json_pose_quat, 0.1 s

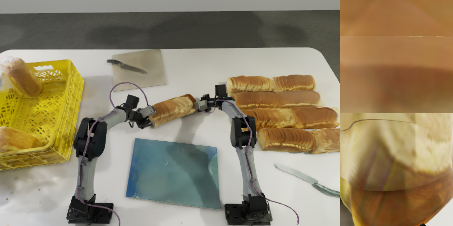R 605 -158 18, 30 80 -51, 68 19 70, 4. L 481 121 21, 26 -52 -81, -88 -48 2, 51. Camera -91 -23 1002, 54 2 -84, 1 -100 -2
{"right": {"position": [0.605, -0.158, 0.018], "rotation": [0.062, -0.405, -0.770, -0.490], "gripper": 0.004}, "left": {"position": [0.481, 0.121, 0.021], "rotation": [0.166, 0.820, -0.485, 0.256], "gripper": 0.051}}

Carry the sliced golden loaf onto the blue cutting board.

{"right": {"position": [0.601, -0.147, 0.020], "rotation": [0.068, -0.394, -0.775, -0.489], "gripper": 0.005}, "left": {"position": [0.486, 0.111, 0.026], "rotation": [0.166, 0.815, -0.485, 0.270], "gripper": 0.050}}
